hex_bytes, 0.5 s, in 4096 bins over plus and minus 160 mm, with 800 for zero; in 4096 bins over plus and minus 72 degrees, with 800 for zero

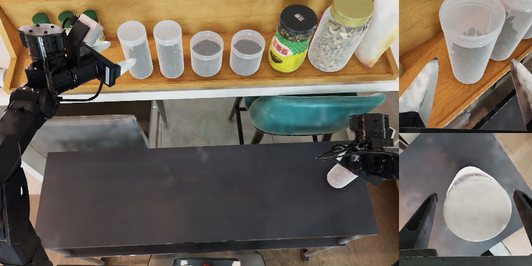R 390 805 309, 22 92 32, 81 1 -58, 84. L -184 581 491, 56 40 73, 80 0 -61, 72. Camera 776, -1 89 45, 100 1 0

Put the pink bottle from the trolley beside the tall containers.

7FD7FD80D7F77FF806D71800800800800800800479
